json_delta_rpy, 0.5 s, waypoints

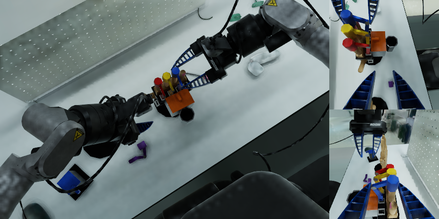R 381 -160 243, 7 93 -35, 100 -8 -2, 53. L 338 -22 240, -12 -62 -78, -99 12 6, 34. Camera 189 9 1055, 17 -10 -98, -53 -85 0

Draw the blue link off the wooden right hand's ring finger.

{"right": {"position": {"x": -3.0, "y": -84.6, "z": -18.0}, "rotation": {"roll": -23.2, "pitch": 14.6, "yaw": -4.4}, "grip": 0.48}, "left": {"position": {"x": -37.6, "y": 110.6, "z": -16.2}, "rotation": {"roll": -6.5, "pitch": 2.1, "yaw": 13.6}, "grip": 0.01}}
